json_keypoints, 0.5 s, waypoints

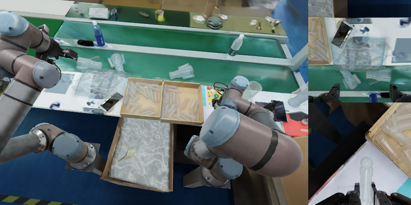R 351 -404 76, -2 2 -100, 72 69 0, 21. L 370 439 421, 46 -1 -89, 1 100 -1, 87. Camera -171 -30 1003, 51 3 -86, 11 -99 2
{"right": {"points": [353.5, -406.8, 195.5, 336.0, -418.3, 75.5, 365.9, -389.6, 75.6]}, "left": {"points": [315.1, 440.3, 527.2, 370.6, 492.5, 420.2, 369.2, 385.1, 420.9]}}

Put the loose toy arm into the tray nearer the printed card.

{"right": {"points": [354.8, -405.2, 201.2, 345.2, -409.3, 81.2, 359.7, -395.5, 81.3]}, "left": {"points": [315.1, 440.3, 527.2, 370.7, 492.6, 420.2, 369.3, 385.2, 420.9]}}
